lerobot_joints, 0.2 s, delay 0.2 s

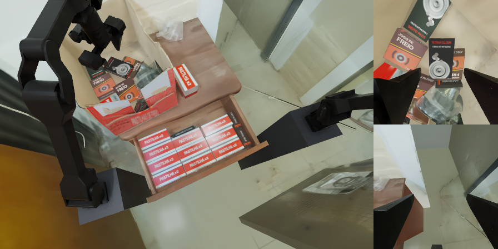R joints 0 70 74 -44 -1 0, 352 -397 285, 77 2 -64, 1 -100 -1, 86. L joints -21 133 127 -81 0 -69, 430 234 102, 5 -1 -100, 74 -67 5, 71. Camera -72 121 647, 31 -10 -95, -31 -95 0
{"right_j1.pos": -0.2, "right_j2.pos": 69.8, "right_j3.pos": 73.9, "right_j4.pos": -44.0, "right_j5.pos": -1.1, "right_j6.pos": 0.1, "right_grip.pos": 100, "left_j1.pos": -20.9, "left_j2.pos": 132.6, "left_j3.pos": 126.7, "left_j4.pos": -81.1, "left_j5.pos": -0.3, "left_j6.pos": -68.7, "left_grip.pos": 83}

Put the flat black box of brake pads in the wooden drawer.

{"right_j1.pos": -0.2, "right_j2.pos": 69.8, "right_j3.pos": 73.9, "right_j4.pos": -44.0, "right_j5.pos": -1.1, "right_j6.pos": 0.1, "right_grip.pos": 100, "left_j1.pos": -20.7, "left_j2.pos": 135.6, "left_j3.pos": 122.8, "left_j4.pos": -76.5, "left_j5.pos": 2.2, "left_j6.pos": -67.7, "left_grip.pos": 83}
